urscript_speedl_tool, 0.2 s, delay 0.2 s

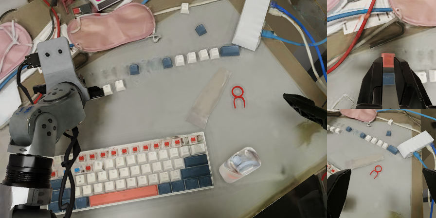R 212 527 202, -56 59 58, 74 5 67, 82. L -165 674 257, -11 80 59, 97 -4 24, 13. Camera 715, 0 96 29, 100 0 0

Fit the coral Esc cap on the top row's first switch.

speedl(in_tool([0.000, 0.000, 0.000, 0.00, 0.00, 0.00]), a=5) # right
rq_move(0) # right
speedl(in_tool([-0.083, -0.086, -0.125, -0.03, -0.02, 0.06]), a=5) # left
rq_move(255) # left
